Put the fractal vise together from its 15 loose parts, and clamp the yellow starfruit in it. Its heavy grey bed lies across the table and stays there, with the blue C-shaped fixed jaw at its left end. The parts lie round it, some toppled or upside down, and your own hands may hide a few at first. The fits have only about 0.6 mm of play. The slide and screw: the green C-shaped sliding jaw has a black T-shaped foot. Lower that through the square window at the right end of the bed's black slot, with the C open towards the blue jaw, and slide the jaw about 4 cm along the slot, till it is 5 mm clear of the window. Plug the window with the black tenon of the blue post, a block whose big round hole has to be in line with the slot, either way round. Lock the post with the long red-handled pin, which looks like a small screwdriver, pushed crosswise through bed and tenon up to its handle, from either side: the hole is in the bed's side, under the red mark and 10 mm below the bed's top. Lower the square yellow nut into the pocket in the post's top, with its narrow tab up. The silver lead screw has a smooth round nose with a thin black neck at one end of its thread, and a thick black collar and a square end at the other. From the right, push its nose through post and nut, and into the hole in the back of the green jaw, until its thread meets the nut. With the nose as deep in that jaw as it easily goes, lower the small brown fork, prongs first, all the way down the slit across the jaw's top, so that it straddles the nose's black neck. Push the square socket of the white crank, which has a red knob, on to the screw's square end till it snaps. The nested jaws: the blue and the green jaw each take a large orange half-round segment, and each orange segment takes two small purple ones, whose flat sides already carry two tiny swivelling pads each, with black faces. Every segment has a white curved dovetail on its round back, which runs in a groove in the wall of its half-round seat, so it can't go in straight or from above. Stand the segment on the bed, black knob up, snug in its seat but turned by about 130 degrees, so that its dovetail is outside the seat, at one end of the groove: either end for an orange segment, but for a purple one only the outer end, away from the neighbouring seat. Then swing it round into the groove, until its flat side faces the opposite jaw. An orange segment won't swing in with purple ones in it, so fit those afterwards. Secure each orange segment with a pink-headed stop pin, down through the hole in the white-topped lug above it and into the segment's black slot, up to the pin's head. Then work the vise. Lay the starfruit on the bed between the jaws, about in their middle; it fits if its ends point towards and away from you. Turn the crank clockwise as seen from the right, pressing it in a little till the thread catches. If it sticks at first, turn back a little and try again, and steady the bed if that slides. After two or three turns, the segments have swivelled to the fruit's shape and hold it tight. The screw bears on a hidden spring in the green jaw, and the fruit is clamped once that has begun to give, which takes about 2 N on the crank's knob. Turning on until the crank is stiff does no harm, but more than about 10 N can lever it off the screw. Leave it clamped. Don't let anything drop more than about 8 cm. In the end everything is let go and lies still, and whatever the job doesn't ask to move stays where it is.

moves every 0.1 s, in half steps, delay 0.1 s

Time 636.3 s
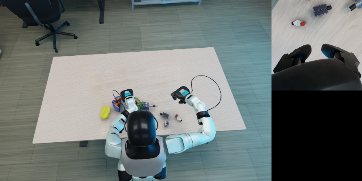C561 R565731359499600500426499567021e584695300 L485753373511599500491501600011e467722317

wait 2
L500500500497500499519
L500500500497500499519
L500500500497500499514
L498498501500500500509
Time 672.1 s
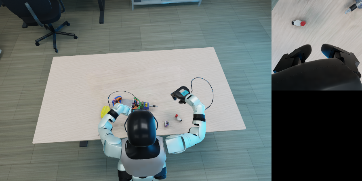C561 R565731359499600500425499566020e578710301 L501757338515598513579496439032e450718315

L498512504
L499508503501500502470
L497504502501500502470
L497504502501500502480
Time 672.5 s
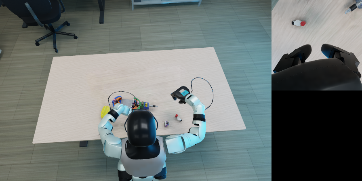C561 R565731359499600500425499566020e578710301 L501759338515598513579496439017e450718315

L498502501501500502492
L497502502501498502492
L497502502501498502492
hold
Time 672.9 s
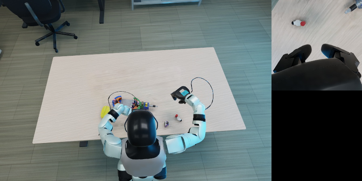C561 R565731359499600500425499566020e578710301 L501759338515598513579496439011e450718315

hold
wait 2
L499494498
L497484499
L496458500497494499493
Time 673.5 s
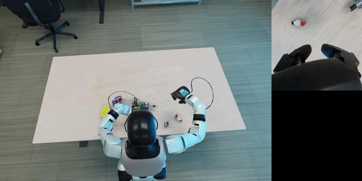C561 R565731359499600500425499566020e578710301 L500759339513598514580498440011e450718315

L495436503498486497493
L492428510497476495493
L488430512497470492493
L485442514497464492493
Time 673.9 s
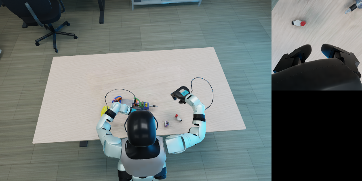C561 R565731359499600500425499566020e578710301 L498751340510598515586500449011e447717314

L482452516499460494493
L482460520499458494493
L482466520500458493493
L480472522500456493493
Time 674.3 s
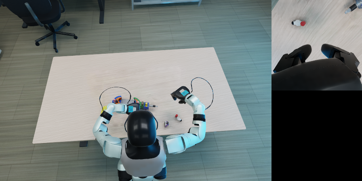C561 R565731359499600500425499566020e578710301 L493744343506598517596499471011e443717310

L479476523501456494493
L480478524500458496493
L480482522500460496493
L479484523500458496493
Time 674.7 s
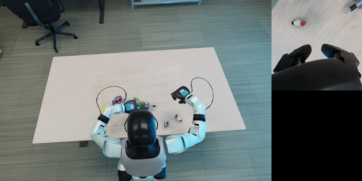C561 R565731359499600500425499566020e578710301 L489742347502598518600499497011e440719306

L477486524502456496493
L475488525502454496493
L474490526503454498493
L475492527502454499493
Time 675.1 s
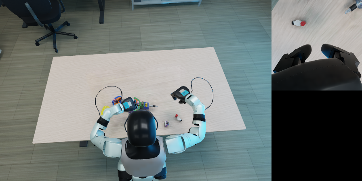C561 R565731359499600500425499566020e578710301 L484741351498599517597498523011e439721302

L475494527502454499493
L474496526502456499493
L473496524503458501493
L473496524503456501493
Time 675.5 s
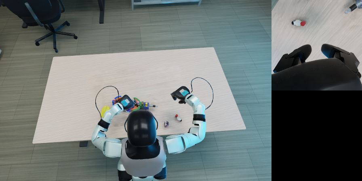C561 R565731359499600500425499566020e578710301 L480741355493599515588499548011e441723300

L473498524503456501493
L471500525503454501493
L470500523503454501493
L470502523503454501493
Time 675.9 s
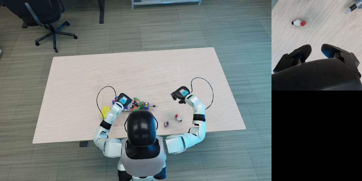C561 R565731359499600500425499566020e578710301 L475741358489599512572499569011e444726300

L470502523503454501493
L470504523502456503493
L473502521502460503493
L482498516504474502493
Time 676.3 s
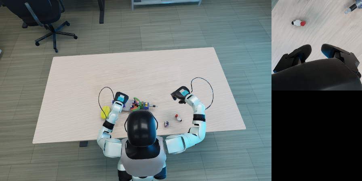C561 R565731359499600500425499566020e578710301 L470742362486599508552500586011e447728301

L487500513504480502493
L490500514504482502493
L488502515502480503493
L490500514502482503493
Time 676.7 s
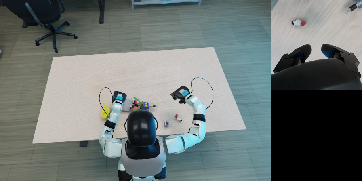C561 R565731359499600500425499566020e578710301 L467743364485599506539500592011e450729302

L490502511502484503493
L495504510504486502493
L498502508504492502493
L501498506
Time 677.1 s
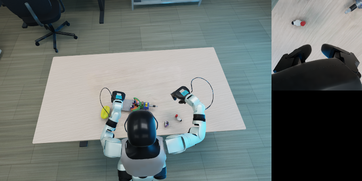C561 R565731359499600500425499566020e578710301 L465744365484599504529501596011e451729302

L503492505
L503492505
L505492504
L505492504
L505494504
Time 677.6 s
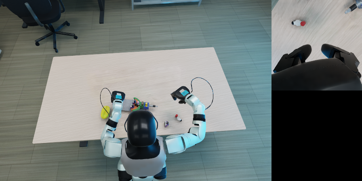C561 R565731359499600500425499566020e578710301 L465744365483599504528501596011e452729303

L504496502
hold
hold
hold
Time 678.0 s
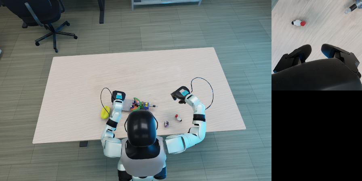C561 R565731359499600500425499566020e578710301 L466744366483598506529500596011e452729303

hold
L500500500501502502493
L498500501501504502493
L497500499504508502493
L496502498503512505493
L498502497502512503493
L499502498502510503493
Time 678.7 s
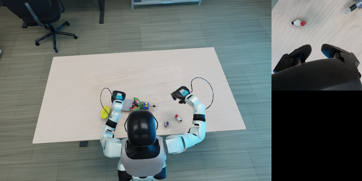C561 R565731359499600500425499566020e578710301 L465743366481598509533498594011e451729302

L499504498500506500493
L499504498
L498504497
L498504497
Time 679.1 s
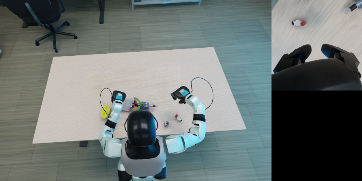C561 R565731359499600500425499566020e578710301 L465743366480597511537497593011e450729302

L498502497
hold
hold
L498506501
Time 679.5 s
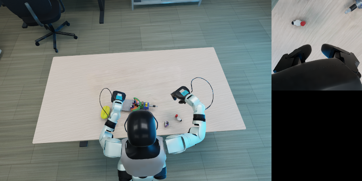C561 R565731359499600500425499566020e578710301 L465743366481598511537497593011e450729301

L498512501
L498518501
L500520500
L503514501
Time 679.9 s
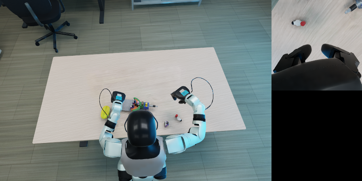C561 R565731359499600500425499566020e578710301 L465745366481598510537497593011e450729301

L503514501
L503516501
L503516501
L503516501
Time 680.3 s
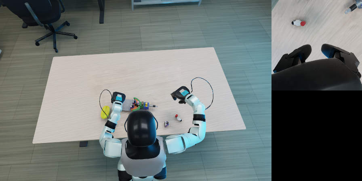C561 R565731359499600500425499566020e578710301 L465748366481598510537497593011e450730300

L502516499
L502514499
L500514500
L501516502
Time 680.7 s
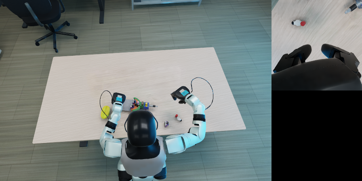C561 R565731359499600500425499566020e578710301 L465750366481598510537498593011e451730300

L502516499
L503514501
L501514502
L503514501
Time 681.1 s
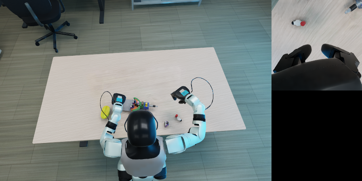C561 R565731359499600500425499566020e578710301 L465752366481598510537497593011e451731299

L502512499
L502508499
L502504499
L502504499
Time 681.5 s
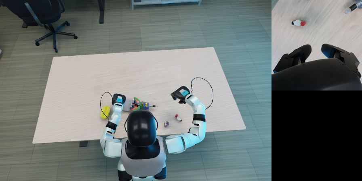C561 R565731359499600500425499566020e578710301 L465753366481598510537497593011e451731299

L502504499
L502504499
L502504499
L502504499
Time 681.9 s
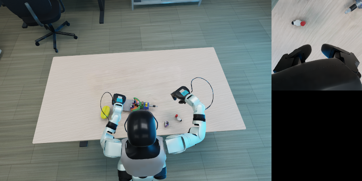C561 R565731359499600500425499566020e578710301 L465753366481598511537497593011e451731299

hold
L500500500
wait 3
L500500500500500500519
L500500500500500500519
L500500500500500500515
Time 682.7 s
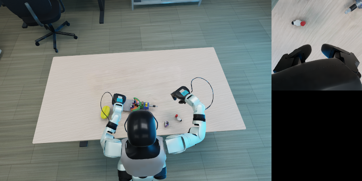C561 R565731359499600500425499566020e578710301 L465754366481598510537497593013e452731299

L501496502502500499509
L501496502502500499507
L501498502502500499506
L501498502502500499506
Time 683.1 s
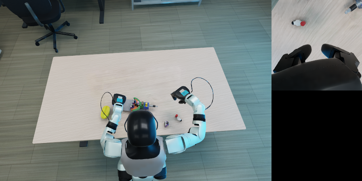C561 R565731359499600500425499566020e578710301 L465754366481598510537498593018e452731299

L501498502502500499506
L501498502502500499505
L501498502502500499505
L500498500502500499505
L500498500500500500505
L500500500500500500505
L497502499500500500505
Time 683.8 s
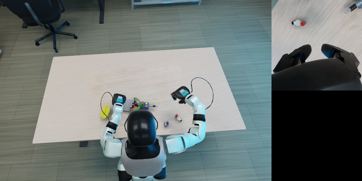C561 R565731359499600500425499566020e578710301 L465753366481598511537497593019e452731299

L497500499500500500505
L500494500500500500505
L501490497500500500505
L504474495498500501505
L506462494498500504505
L508466490493502507505
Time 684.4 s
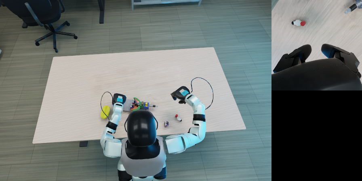C561 R565731359499600500425499566020e578710301 L466751365481598510537497593019e451731299

L507476489487504510505
L507490484480506517540
L507498481475508520540
L505504478473508521540
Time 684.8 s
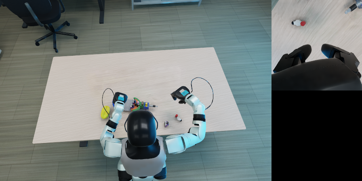C561 R565731359499600500425499566020e578710301 L467747363476597502539507592032e451729302

L503506479473508521540
L504508476471508522540
L504508476470510523532
L504508476470510523522
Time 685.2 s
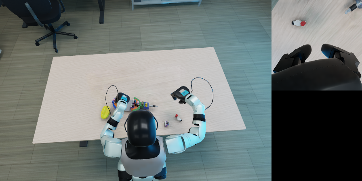C561 R565731359499600500425499566020e578710301 L469748360465593489542526587069e452728305

L505510478470508521514
L506514482474506516510
L505518485481506512508
L502524492488504507506
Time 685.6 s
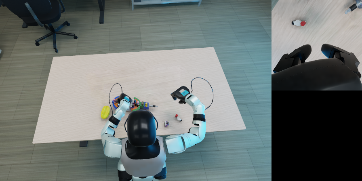C561 R565731359499600500425499566020e578710301 L470750356454586477542544580083e453726308

L501524497495502503505
L502520499497500502505
L500518500
L498516501
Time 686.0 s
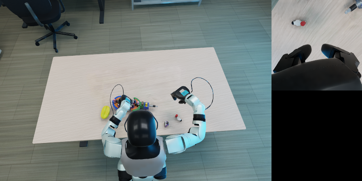C561 R565731359499600500425499566020e578710301 L470753355452584474542548577084e453727307

L498518501
L498514501
L498512501
L498510501
